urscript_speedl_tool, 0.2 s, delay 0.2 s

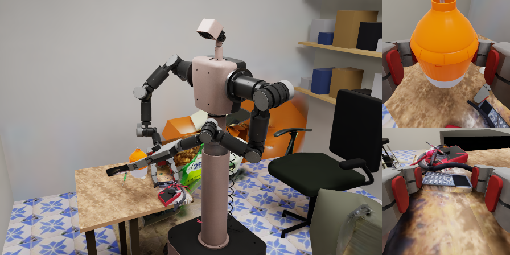R -133 891 1594, 23 34 -91, -97 3 -23, 94. L -274 738 1511, -81 47 34, 40 3 91, 73. Base. Camera 912, 0 34 94, 100 0 0

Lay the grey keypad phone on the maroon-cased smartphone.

speedl(in_tool([-0.001, 0.006, -0.003, 0.00, 0.00, 0.00]), a=5) # right
rq_move(28) # right
speedl(in_tool([0.000, 0.000, 0.000, 0.00, 0.00, 0.00]), a=5) # left
rq_move(83) # left
set_base([0.000, 0.000, 0.00])
